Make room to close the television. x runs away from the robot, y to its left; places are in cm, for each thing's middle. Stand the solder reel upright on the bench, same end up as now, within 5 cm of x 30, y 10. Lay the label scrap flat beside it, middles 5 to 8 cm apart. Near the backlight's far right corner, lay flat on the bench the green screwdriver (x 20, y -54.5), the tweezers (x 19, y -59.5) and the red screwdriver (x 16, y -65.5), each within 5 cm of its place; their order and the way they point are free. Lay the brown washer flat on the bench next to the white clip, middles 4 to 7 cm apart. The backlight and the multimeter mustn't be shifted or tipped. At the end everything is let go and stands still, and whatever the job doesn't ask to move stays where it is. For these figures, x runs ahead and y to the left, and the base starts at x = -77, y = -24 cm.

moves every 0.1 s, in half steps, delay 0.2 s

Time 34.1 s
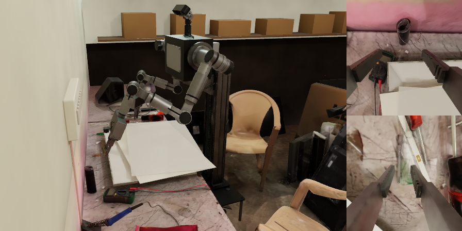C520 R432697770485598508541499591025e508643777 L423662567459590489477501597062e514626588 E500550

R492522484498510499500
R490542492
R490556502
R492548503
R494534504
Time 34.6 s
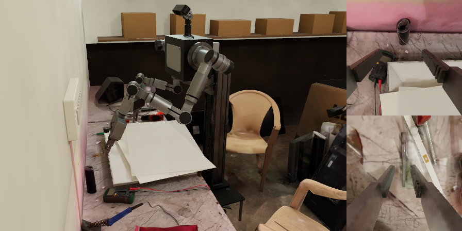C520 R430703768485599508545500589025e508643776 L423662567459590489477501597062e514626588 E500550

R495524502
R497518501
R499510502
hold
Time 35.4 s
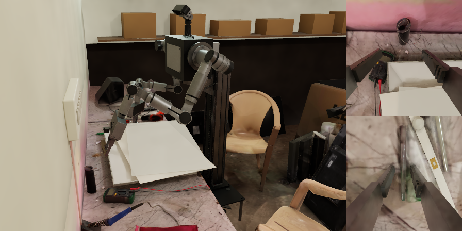C520 R429711768485599508545500589025e508644778 L423662567459590489477501597062e514626588 E500550

R500500500500500500485
R500500500500500500494
R500500500500500500494
R500500500500500500494
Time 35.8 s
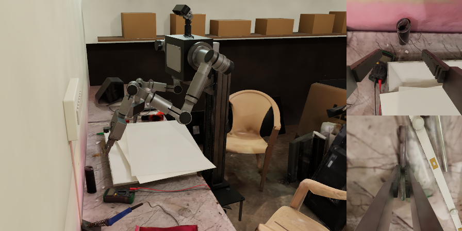C520 R429711768485599508545500589007e508644778 L423662567459590489477501597062e514626588 E500550

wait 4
R500498500500500500515
R500494500500500500515
R500500500500500500509
R498506499
R500504500
hold
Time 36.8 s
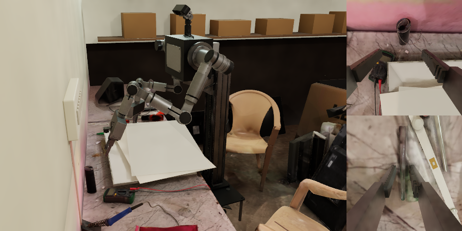C520 R429711768485599508545500589021e508644778 L423662567459590489477501597062e514626588 E500550

hold
hold
hold
R500500500500500500479
R498500499500500500479
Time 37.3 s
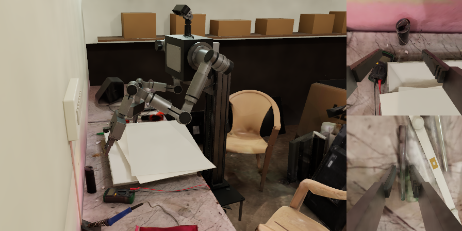C520 R429711768485599507545500589021e509644778 L422662567459590489477501597062e513626588 E500550

R500500500500500500488
R500498500500500500494
R500500500500500500494
R500500500500500500494
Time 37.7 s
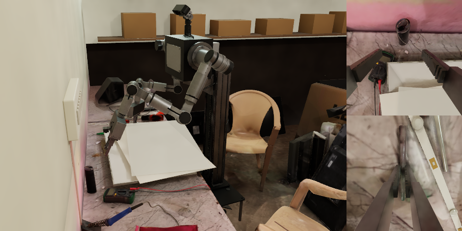C520 R429711769485599508545500589007e508644778 L422662567459590490477501597062e513626588 E500550

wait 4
R499482497
R496466494
R466460482500488500494
R438460468500478500494
R405474459499468502494
R387488454499462502494
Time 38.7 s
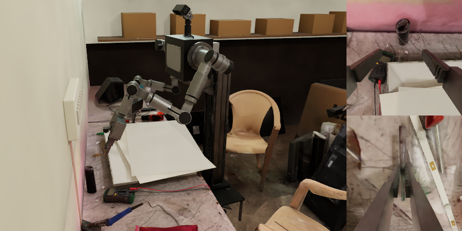C520 R425705766485599507540499592007e502644777 L422662567459590490477501597062e513626588 E500550

R383494454501462503494
R381494453501462503494
R377494452499462502494
R379494453500464500494
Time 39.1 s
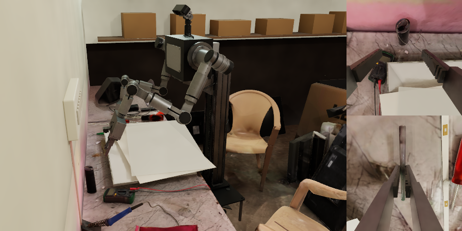C520 R402703756484599503513500599007e479645775 L422662567459590490477501597062e513626588 E500550

R385502455500462500494
R394508459499460502494
R423520473499476502494
R449530483
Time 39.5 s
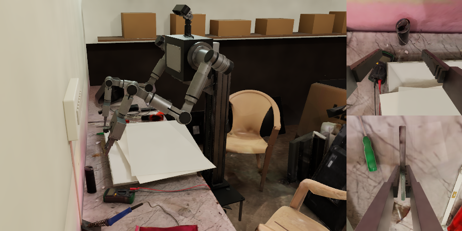C520 R378704746484599497483500599007e456639773 L422662567459590490477501597062e513626588 E500550

R472528489
R488522497
R497512501
R500502500
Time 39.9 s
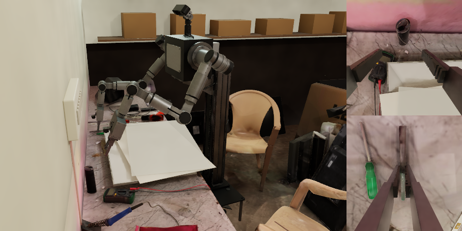C520 R369710742483599496476500597007e446634772 L422662567459590489477501597062e513626588 E500550

hold
hold
R500500500500502500514
R500500500500502500511
R500500500500500500505
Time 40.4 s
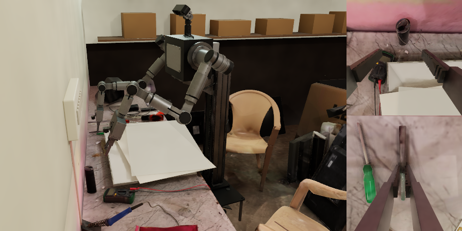C520 R368711742483598496476500597010e446634772 L422662567459590489477501597062e513626588 E500550

hold
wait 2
R504484502
R507470505
R522456520
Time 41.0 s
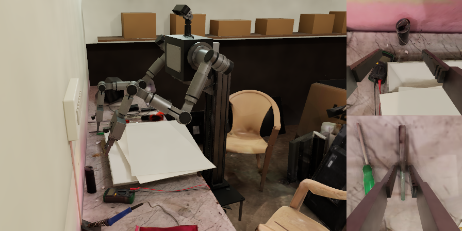C520 R368711742483598496477500597018e446634773 L422662567459590489477501597062e513626588 E500550

R535448532500502500500
R556460553498516499500
R573470575496528498500
R576482583496528500500
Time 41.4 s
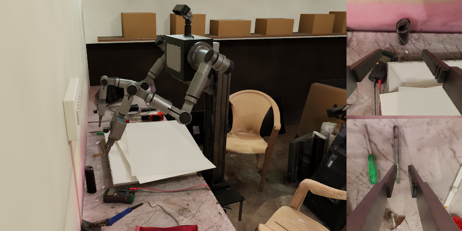C520 R373701747482598496480500598018e451637775 L423662567459590489477501597062e514626588 E500550

R581492587496528498500
R582494590496526498500
R580492589496526498500
R574494583498524499500
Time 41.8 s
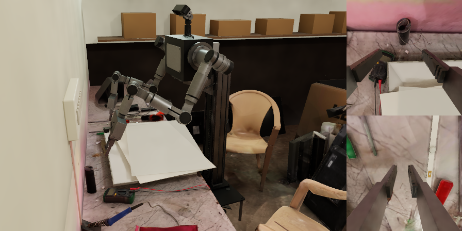C520 R391696767482598496503504600018e468645784 L423662567459590489477501597062e514626588 E500550

R566494571498520499500
R552496556498516499500
R539496542498512499500
R522498524498508499500
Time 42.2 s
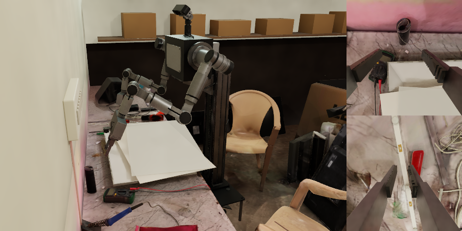C520 R404695781482598498517506598018e480648790 L423662567459590489477501597062e514626588 E500550

R514500514
R506498507
hold
hold
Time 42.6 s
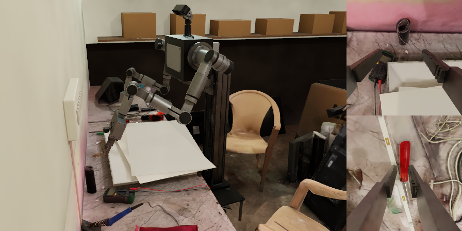C520 R408695786482598498522507597018e485648793 L423662567459590489477501597062e514626588 E500550

hold
R502514501499504502521
R504528500499506502521
R501546498500502500512
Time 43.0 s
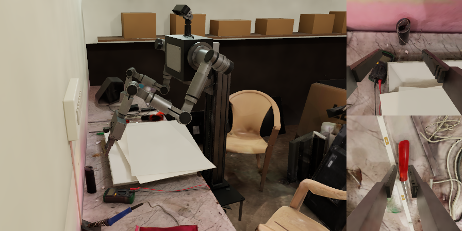C520 R409695787482598498523507597022e485648793 L423662567459590489477501597062e514626588 E500550

R492556499
R492546499
R496534500
R496524500
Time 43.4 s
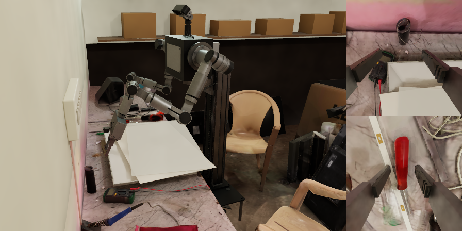C520 R408704787481598498524507597038e489648793 L423662567459590489477501597062e514626588 E500550

R498518499
R498508499
hold
hold
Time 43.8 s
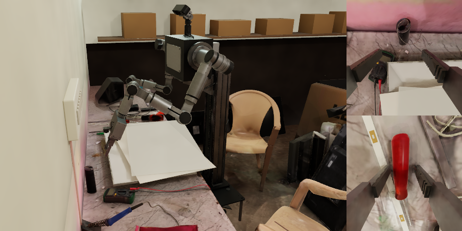C520 R407709787481598498524507597038e489648793 L423662567459590489477501597062e514626588 E500550

hold
R500502500500500500462
R500504500500500500461
R500502500500500500472
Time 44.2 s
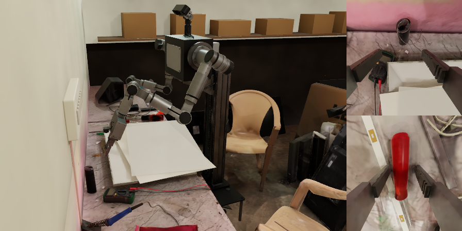C520 R407710787481598498524507597028e489648793 L423662567459590489477501597062e514626588 E500550

R500500500500500500478
R500502500500500500478
R500502500500500500478
hold
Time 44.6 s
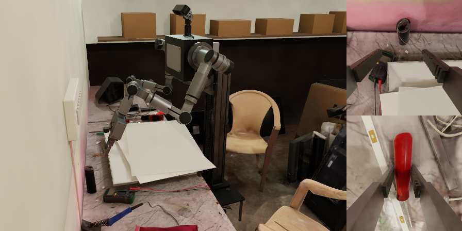C520 R407710787481598498524507597023e489648793 L423662567459590489477501597062e514626588 E500550

hold
R499482497
R500466496
R471462475500490500490
R443462459500482500490
R417476444500474500490
R398488432500466500490
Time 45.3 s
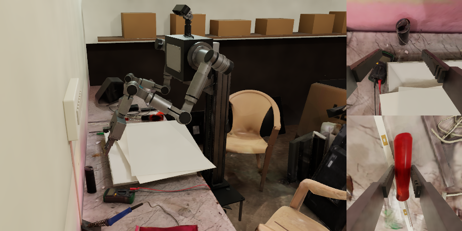C520 R404704783482598497519507598023e483648792 L422662567459590490477501597062e513626588 E500550

R394494433499466502490
R390496431499466502490
R397502434500466500490
R410512439500466500490
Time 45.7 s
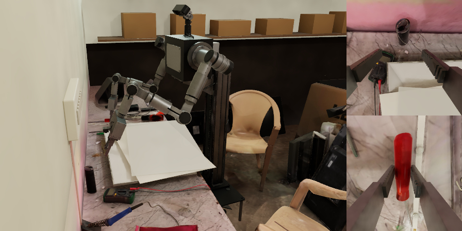C520 R383702769484598492495507600023e462644788 L422662567459590490477501597062e513626588 E500550

R429520456499480502490
R453530472
R477530486
R490522494
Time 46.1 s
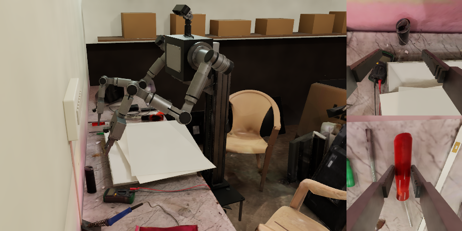C520 R366706758485598489476507597023e445636784 L423662567459590489477501597062e513626588 E500550

R499514497
hold
hold
hold
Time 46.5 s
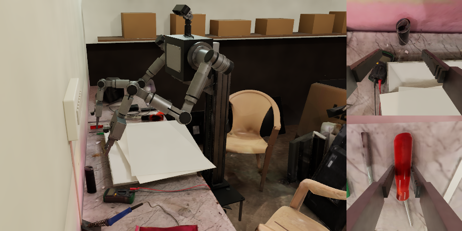C520 R364709756485598488476508597023e443635783 L423662567459590489477501597062e513626588 E500550

hold
R500500500500500500514
R499500502500500500511
R500500500500500500507
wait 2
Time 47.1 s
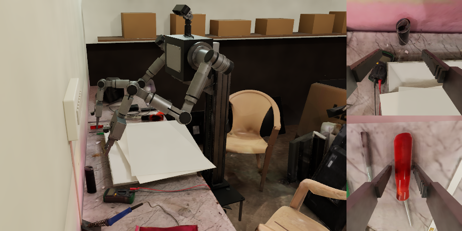C520 R364709756485598488476508597034e443635783 L423662567459590489477501597062e513626588 E500550

hold
R502484505
R506468507
R510454532503500499500
R517448554
R520462588504500495500
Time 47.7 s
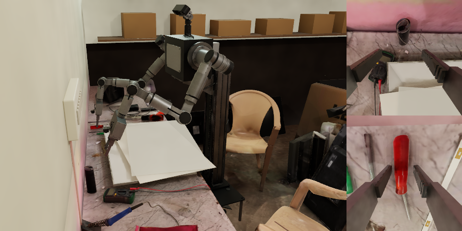C520 R365705758485598489476507597034e444635784 L423662567459590489477501597062e514626588 E500550

R523482613506500492500
R522490626506502492500
R522494626505502493500
R522498626505502493500
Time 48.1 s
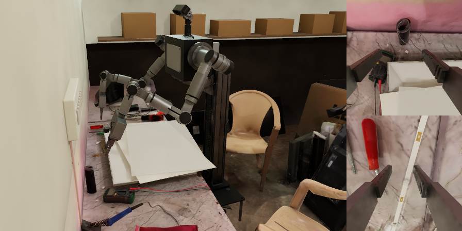C520 R369698778489599493476505597034e444637794 L423662567459590489477501597062e514626588 E500550

R520498625506500492500
R521498628506500492500
R522498626505502493500
R520496610505502493500
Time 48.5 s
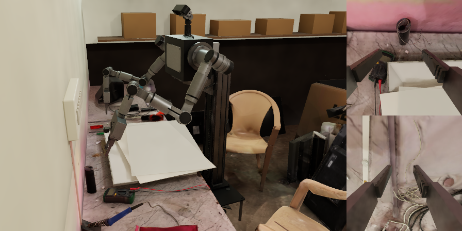C520 R373698804494600496476502597034e445636808 L423662567459590489477501597062e514626588 E500550

R517496600505500493500
R513498574
R509498556503502497500
R506498533
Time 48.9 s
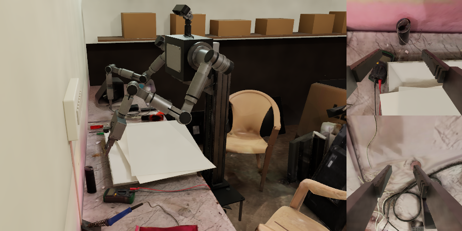C520 R377697827499600500476500597034e445633820 L423662567459590489477501597062e514626588 E500550

R503498519
R501500507
hold
hold
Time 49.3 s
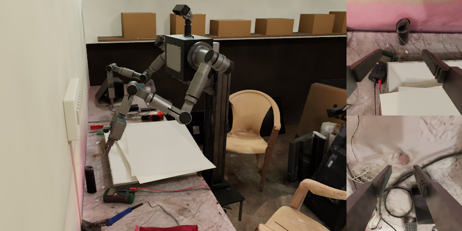C520 R379697833500600501477499597034e446632823 L423662567459590489477501597062e513626588 E500550

hold
R497514501500498500506
R496528500500498500506
R497544501
R500554500
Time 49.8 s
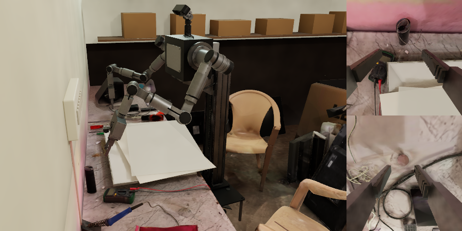C520 R378699834500600501477499597038e446632823 L423662567459590489477501597062e513626588 E500550

R501544498
R501534498
R500522500
R500518500
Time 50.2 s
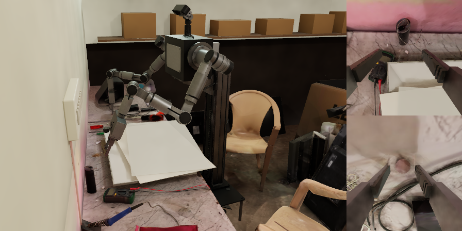C520 R378708833500600500477500597039e446632823 L423662567459590489477501597062e513626588 E500550

R500510500
hold
hold
hold
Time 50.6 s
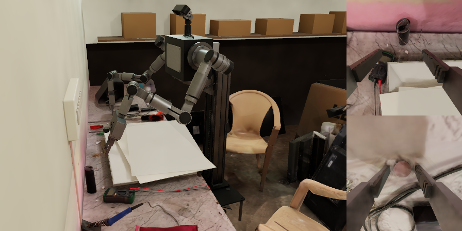C520 R378711833500600500476500597039e447633822 L423662567459590489477501597062e513626588 E500550

R500498500499500502460
R500500500499500502460
R502502501500500500471
R500498500500500500475
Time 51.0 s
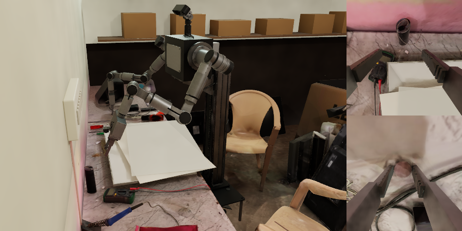C520 R378711833500600500476500597028e447633822 L423662567459590489477501597062e513626588 E500550

R500498500500500500475
R500500500498500499475
hold
hold
hold
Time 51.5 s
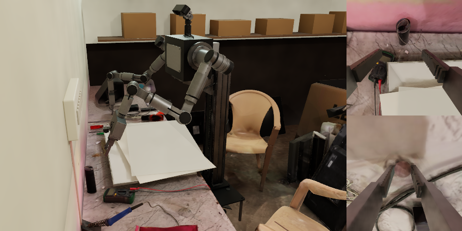C520 R378711833500600500477500597026e447633822 L423662567459590489477501597062e513626588 E500550

hold
R500484500
R500468500
R500440496
R500418494
R499414461499498502490
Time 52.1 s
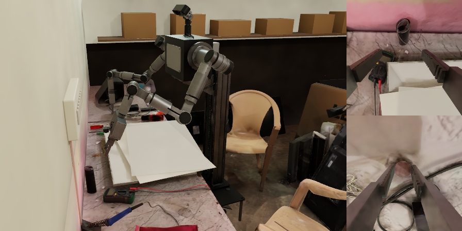C520 R379707833500600500476500597026e446632823 L423662567459590489477501597062e513626588 E500550

R499416428501496503490
R501448397498494504490
R502480380498492506490
R502494373498492506490
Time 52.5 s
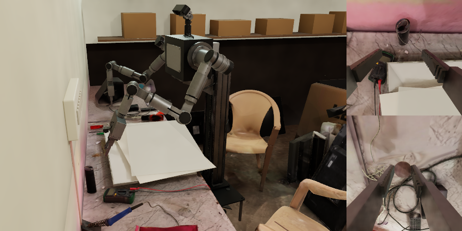C520 R378690823498600500475500597026e445633820 L422662567459590490477501597062e513626588 E500550

R503498372498492506490
R502498369498492506490
R502498369498492504490
R500498373498492504490
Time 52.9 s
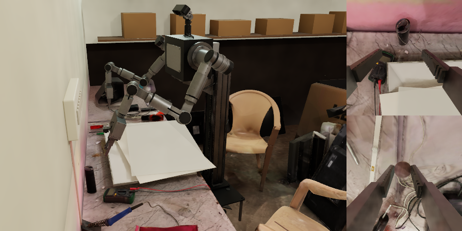C520 R379688796495600498469500595026e446637806 L422662567459590490477501597062e513626588 E500550

R502500369496492505490
R503500372496492505490
R501498371498492506490
R503498372498492504490
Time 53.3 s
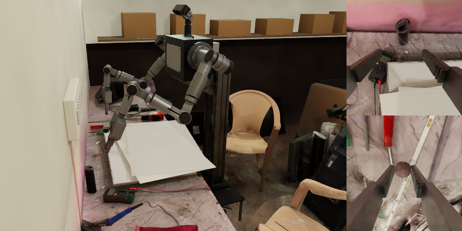C520 R380688768492600496464501593026e446638791 L422662567459590490477501597062e513626588 E500550

R502498369498490504490
R502496369498490506490
R502496373498492506490
R500514374498492506490
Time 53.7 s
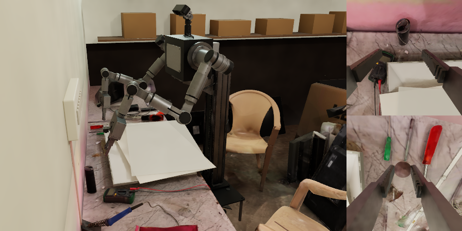C520 R380688741489599494458501591026e446635776 L422662567459590490477501597062e513626588 E500550

R497528376498492506490
R491554410498494504490
R487580436
R487574469
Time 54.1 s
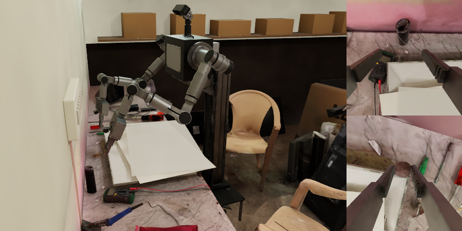C520 R380693715485599492453500588026e446630763 L422662567459590489477501597062e513626588 E500550

R490562487
R492542494
R494526498
R496514498
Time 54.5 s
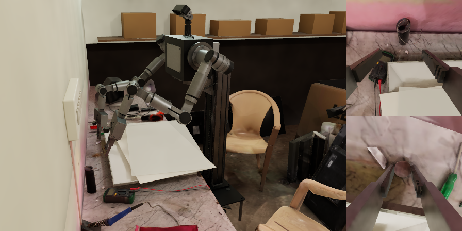C520 R379709708485599492452500588026e444626759 L423662567459590489477501597062e514626588 E500550

hold
hold
hold
R499498502500500500514
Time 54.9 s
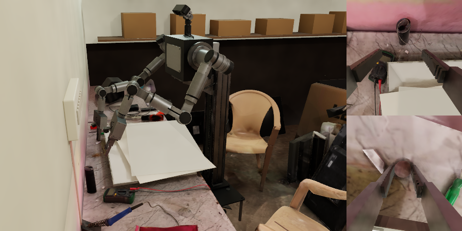C520 R377711707485599492452500588026e443625759 L423662567459590489477501597062e514626588 E500550

R500498500500500500511
R500500500500500500508
hold
hold
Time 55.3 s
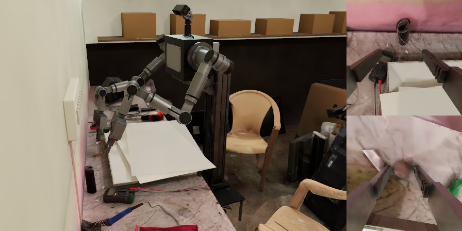C520 R377711708485598492452500588037e443625759 L423662567459590489477501597062e514626588 E500550

hold
R504482502
R506466502
R510438506
R517416511
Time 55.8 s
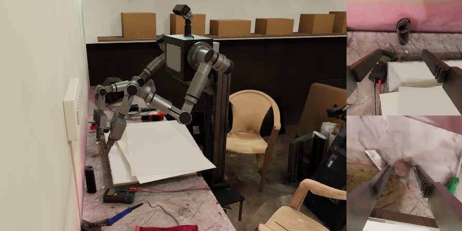C520 R377708708485598492452500588037e444626759 L423662567459590489477501597062e514626588 E500550

R535408536498512504500
R551408560496522509500
R562418571496524509500
R561424573496524509500
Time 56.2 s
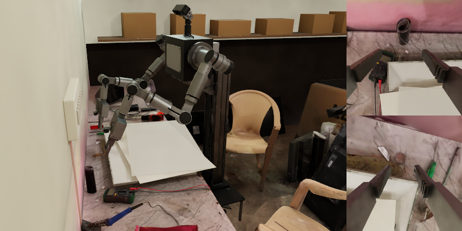C520 R382690713482598491457500590037e449631761 L423662567459590489477501597062e514626588 E500550

R550438562496520509500
R540452549497516507500
R527468533498512504500
R516482519499506502500
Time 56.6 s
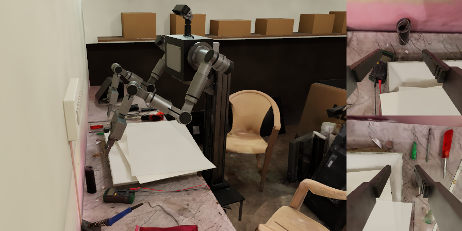C520 R394674727473596492472500596037e459639767 L423662567459590489477501597062e514626588 E500550

R507492509
hold
hold
hold
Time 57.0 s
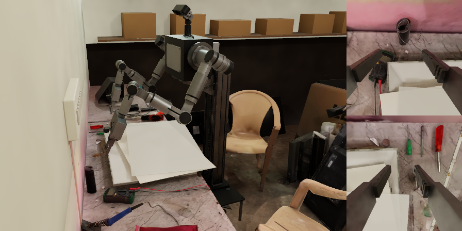C520 R397671730472596493476501597037e462640768 L423662567459590489477501597062e514626588 E500550

hold
hold
hold
hold
